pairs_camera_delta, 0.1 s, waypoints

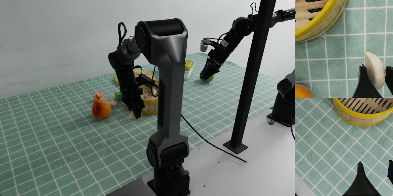R 228 -92 908, -47 73 49, 20 -46 87, 37. L -43 53 838, 17 80 57, 53 41 -74, 29. Camera 511, 0 -88 -47

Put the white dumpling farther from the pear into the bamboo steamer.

R: position x=+1 y=+0 z=+1 rotation rx=+0.0 ry=+0.1 rz=+0.1 grip=+1 | L: position x=+0 y=-2 z=-1 rotation rx=+0.1 ry=+0.1 rz=+0.3 grip=-2
